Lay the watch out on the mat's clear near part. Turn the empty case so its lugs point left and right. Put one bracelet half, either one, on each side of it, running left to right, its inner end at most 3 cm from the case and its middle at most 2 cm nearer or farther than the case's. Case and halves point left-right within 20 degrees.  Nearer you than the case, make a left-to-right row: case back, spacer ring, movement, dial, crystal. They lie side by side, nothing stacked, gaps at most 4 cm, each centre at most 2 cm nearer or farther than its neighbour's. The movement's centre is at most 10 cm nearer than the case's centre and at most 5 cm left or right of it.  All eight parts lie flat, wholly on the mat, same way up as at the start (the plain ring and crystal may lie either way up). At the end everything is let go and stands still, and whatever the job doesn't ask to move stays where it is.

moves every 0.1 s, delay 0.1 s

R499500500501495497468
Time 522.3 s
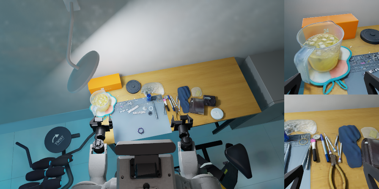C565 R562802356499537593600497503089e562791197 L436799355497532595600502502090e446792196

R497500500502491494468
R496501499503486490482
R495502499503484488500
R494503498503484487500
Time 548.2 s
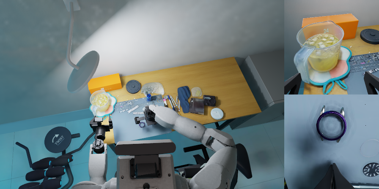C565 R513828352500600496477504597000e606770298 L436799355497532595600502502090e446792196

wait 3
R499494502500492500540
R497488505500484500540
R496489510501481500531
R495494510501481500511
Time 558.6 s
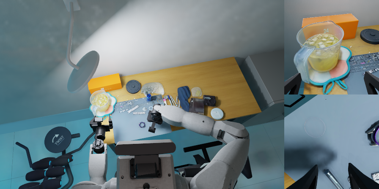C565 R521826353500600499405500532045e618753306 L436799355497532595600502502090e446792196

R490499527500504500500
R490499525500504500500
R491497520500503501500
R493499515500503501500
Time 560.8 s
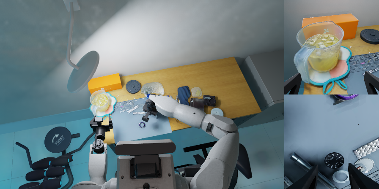C565 R515829370500600499412500548045e606755314 L436799355497532595600502502090e446792196

R497507498
R499508498
R500510498
R500511498
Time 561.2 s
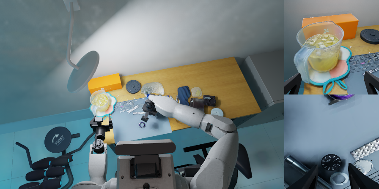C565 R515831370499600500412500548045e606756314 L436799355497532595600502502090e446792196

R499509498
R499505497
R499503498
R499503498
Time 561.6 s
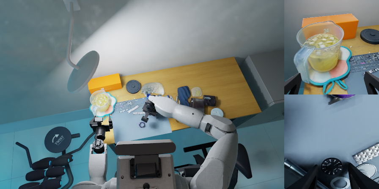C565 R515833370500600500412500548045e605756314 L436799355497532595600502502090e446792196

R499503498
R499503498
R499503498
R499502498
R499502498
R499501498499499500495
R499501498499499500495
R499501499500500500492
R498501500500500501492
R498501500500500501492
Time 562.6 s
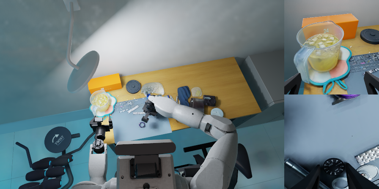C565 R516833370501600499412502547035e605756314 L436799355497532595600502502090e446792196

R497501500501500501492
R496500501501500502492
R496501500501500502492
R496501500501500502495
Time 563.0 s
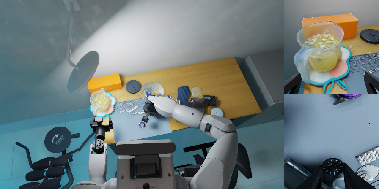C565 R516833370501600499412502547030e605756314 L436799355497532595600502502090e446792196

R497501500500500502495
R497500500500500501506
R497500500
R502492505
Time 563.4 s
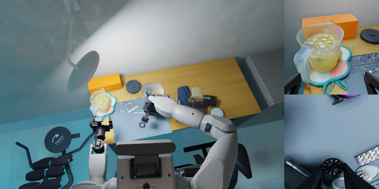C565 R515833370501600499412501547030e605756314 L436799355497532595600502502090e446792196

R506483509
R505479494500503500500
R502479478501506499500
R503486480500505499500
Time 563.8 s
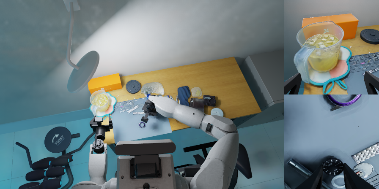C565 R514829367499600499413499549030e607756313 L436799355497532595600502502090e446792196

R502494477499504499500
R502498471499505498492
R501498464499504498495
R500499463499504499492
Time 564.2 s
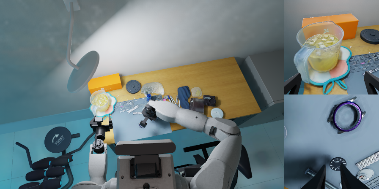C565 R512826355498600500417499555018e610756310 L436799355497532595600502502090e446792196

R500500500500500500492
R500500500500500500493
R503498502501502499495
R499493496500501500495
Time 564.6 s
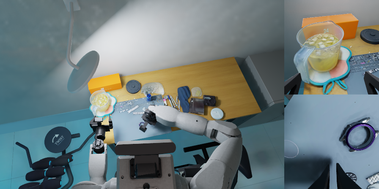C565 R512828351498600500417499556006e611758308 L436799355497532595600502502090e446792196

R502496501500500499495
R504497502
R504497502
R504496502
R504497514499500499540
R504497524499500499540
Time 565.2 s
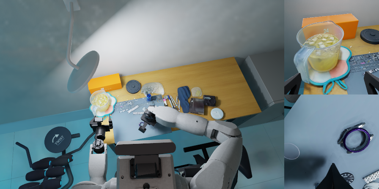C565 R512828351498600498417499556011e611757308 L436799355497532595600502502090e446792196

R504497528500500499534
R500495516501500499514
R500499510
R500501511
